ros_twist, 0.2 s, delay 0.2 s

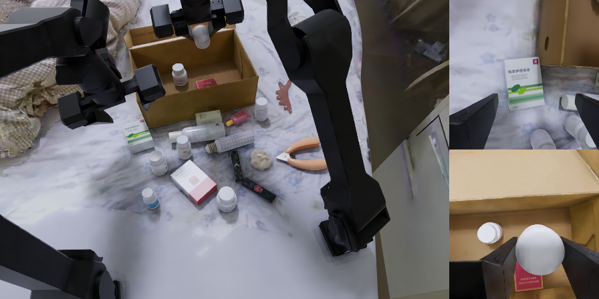R 485 -67 141, 36 -10 -93, -7 -99 8, 34. L 332 124 98, 24 -13 -96, 7 -99 15, 72. Camera -84 30 552, 52 -14 -85, -26 -96 0

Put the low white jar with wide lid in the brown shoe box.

right_twist: {linear: {x: 0.005, y: -0.002, z: -0.087}, angular: {x: -0.09, y: 0.07, z: 0.00}}
right_gripper: {position: 0.030}
left_twist: {linear: {x: -0.003, y: 0.001, z: -0.057}, angular: {x: -0.02, y: 0.03, z: 0.19}}
left_gripper: {position: 0.073}
